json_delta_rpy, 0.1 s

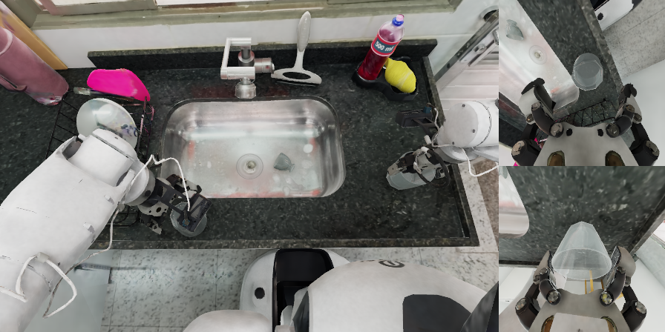R 349 -181 277, 0 0 -100, 9 -100 0, 102. L 241 393 313, -14 -27 -95, -87 49 -1, 120. Camera 144 200 924, 32 4 -95, 1 -100 -4

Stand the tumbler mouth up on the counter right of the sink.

{"right": {"position": {"x": 0.6, "y": -1.0, "z": 0.7}, "rotation": {"roll": -0.3, "pitch": -0.2, "yaw": 0.0}, "grip": 0.52}, "left": {"position": {"x": 0.7, "y": 0.4, "z": 0.3}, "rotation": {"roll": 0.3, "pitch": 0.0, "yaw": -0.1}}}
